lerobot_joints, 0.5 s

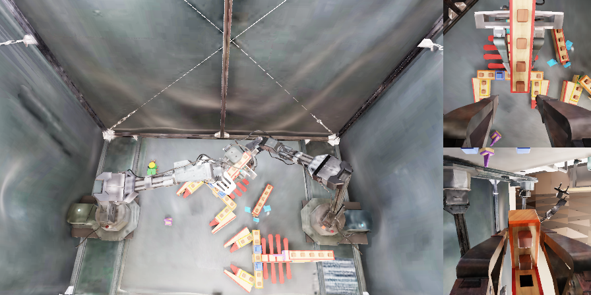R joints -41 18 13 73 78 61, 123 -21 192, -67 65 -36, -70 -72 1, 30. L joints 6 17 -34 13 94 -39, 95 9 303, 23 -20 -95, -68 -73 -1, 46. Camera -220 17 1235, 43 -1 -90, 2 -100 2
{"right_j1.pos": -41.3, "right_j2.pos": 18.0, "right_j3.pos": 12.5, "right_j4.pos": 73.4, "right_j5.pos": 77.6, "right_j6.pos": 61.5, "right_grip.pos": 44, "left_j1.pos": 6.4, "left_j2.pos": 16.5, "left_j3.pos": -34.1, "left_j4.pos": 12.8, "left_j5.pos": 94.1, "left_j6.pos": -39.0, "left_grip.pos": 67}

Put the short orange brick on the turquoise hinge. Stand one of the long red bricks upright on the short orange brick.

{"right_j1.pos": -40.8, "right_j2.pos": 17.7, "right_j3.pos": 11.4, "right_j4.pos": 70.5, "right_j5.pos": 77.6, "right_j6.pos": 53.8, "right_grip.pos": 0, "left_j1.pos": -0.4, "left_j2.pos": 9.7, "left_j3.pos": -25.3, "left_j4.pos": 12.6, "left_j5.pos": 92.3, "left_j6.pos": -38.5, "left_grip.pos": 68}
